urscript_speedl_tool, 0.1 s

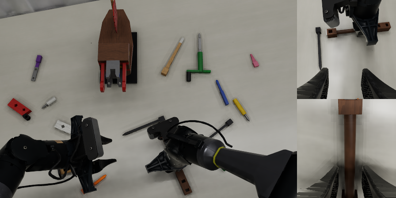R 70 888 137, 0 100 0, 92 0 39, 28. L -93 749 136, 64 75 18, 23 4 -97, 40. Camera 904, 0 94 33, 100 0 0

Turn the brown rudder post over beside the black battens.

speedl(in_tool([0.000, 0.000, 0.000, 0.00, 0.00, 0.00]), a=5) # right
rq_move(184) # right
speedl(in_tool([0.000, 0.000, 0.000, 0.00, 0.00, 0.00]), a=5) # left
rq_move(152) # left
